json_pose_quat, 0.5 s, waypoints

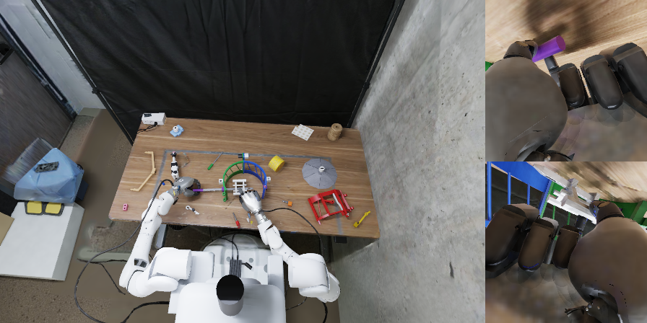R 461 23 49, 66 24 -71, -72 -7 -69, 11, tips -67 -153 227, -66 -171 228, -31 -138 134, -12 -143 127, 7 -146 125. L 480 256 28, 3 -39 -92, 100 8 0, 14, tips -49 158 217, -49 182 218, -18 147 127, 0 153 117, 17 159 112. Camera -125 -11 1378, 51 2 -86, 5 -100 1
{"right": {"position": [0.461, 0.023, 0.049], "rotation": [0.330, -0.707, 0.597, -0.187], "gripper": 0.011, "thumb": [-0.067, -0.153, 0.227], "index": [-0.066, -0.171, 0.228], "middle": [-0.031, -0.138, 0.134], "ring": [-0.012, -0.143, 0.127], "little": [0.007, -0.146, 0.125]}, "left": {"position": [0.480, 0.256, 0.028], "rotation": [0.147, 0.664, 0.721, -0.133], "gripper": 0.014, "thumb": [-0.049, 0.158, 0.217], "index": [-0.049, 0.182, 0.218], "middle": [-0.018, 0.147, 0.127], "ring": [0.000, 0.153, 0.117], "little": [0.017, 0.159, 0.112]}}

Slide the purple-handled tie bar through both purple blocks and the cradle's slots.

{"right": {"position": [0.463, 0.010, 0.051], "rotation": [0.327, -0.708, 0.596, -0.190], "gripper": 0.000, "index": [-0.066, -0.171, 0.227]}, "left": {"position": [0.483, 0.229, 0.026], "rotation": [0.145, 0.665, 0.721, -0.134], "gripper": 0.000}}
